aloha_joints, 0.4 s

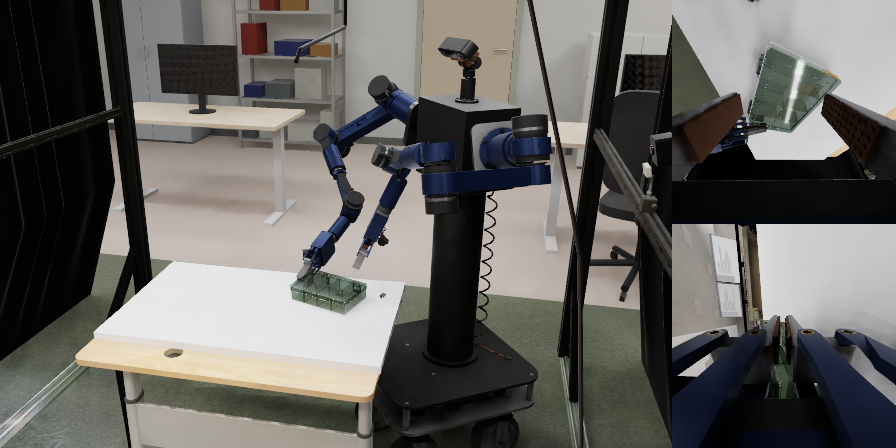R joints 133 -62 96 132 46 -157, 455 -78 39, 72 61 -34, -22 -27 -94, 5. L joints -2 65 -108 115 -66 -77, 326 70 128, 35 -20 -92, 50 87 0, 75. Camera 980 1676 882, -32 -88 -34, -94 34 0
[-0.026, 1.141, -1.883, 2.009, -1.145, -1.338, 1.00, 2.322, -1.091, 1.682, 2.295, 0.797, -2.740, 0.06]

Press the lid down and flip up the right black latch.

[-0.009, 1.127, -1.859, 1.985, -1.100, -1.160, 1.00, 2.322, -1.091, 1.682, 2.296, 0.796, -2.743, 0.32]
